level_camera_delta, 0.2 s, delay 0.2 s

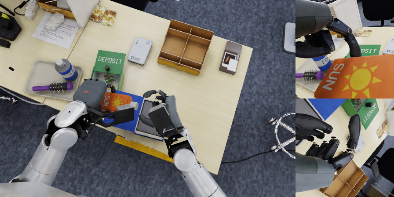R -11 632 171, -93 27 23, 20 -14 97, 55, tips 22 88 51, 7 162 134, -22 86 78, -43 102 81, -63 119 75. L -123 662 194, 23 97 9, -20 13 -97, 59, tips 20 -57 57, 16 -154 141, -18 -102 59, -38 -117 64, -56 -130 67. Camera 851, 0 96 30, 100 0 0

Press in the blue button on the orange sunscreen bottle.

R498501497499499501497t500500500 L500500500500500500454t500500499
